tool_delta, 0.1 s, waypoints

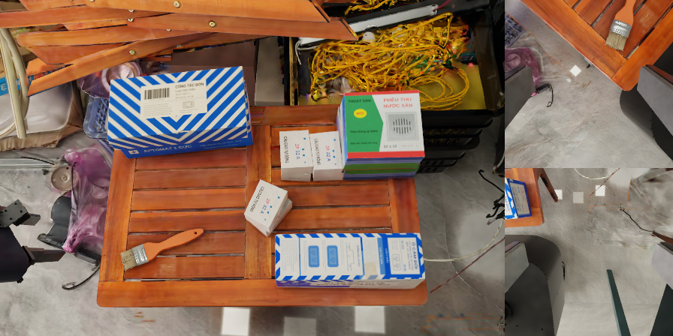R 379 602 117, -2 100 2, 100 2 -6, 90. L -383 723 182, 30 94 18, 65 -6 -75, 71. Camera 884, -7 93 37, 100 7 0

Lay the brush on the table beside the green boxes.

R500500500 L523545571492511534499
